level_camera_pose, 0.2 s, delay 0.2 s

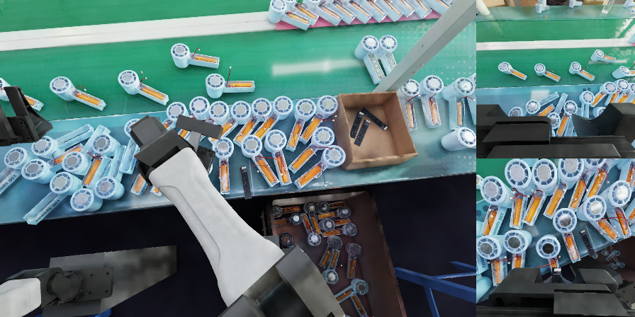R -102 575 122, 12 96 26, 95 -4 -31, 16. L -442 458 221, -5 71 70, 100 1 7, 74. Camera 671, 0 95 32, 100 0 0
R475644281512596526595496469016 L390614305495571570600501507074

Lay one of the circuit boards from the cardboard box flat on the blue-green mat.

R453651276509595529595501468011 L390615305
